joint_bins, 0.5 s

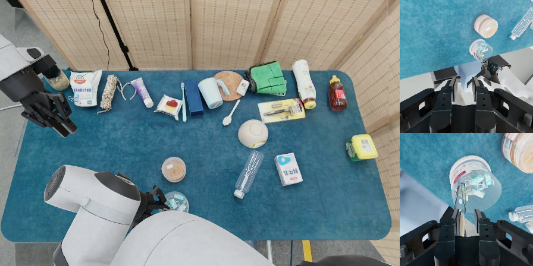R joints 36 19 26 -121 -18 107 -33, 253 116 133, -8 -50 -86, 88 -44 17, 24. L joints 21 9 3 -105 -16 77 -24, 425 361 317, -44 -48 -76, 19 -88 44, 24. Camera 236 2 844, 37 3 -93, 10 -100 0

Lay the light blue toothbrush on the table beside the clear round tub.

130 124 130 157 133 99 126 71 128 128 128 128 128 128 128 70
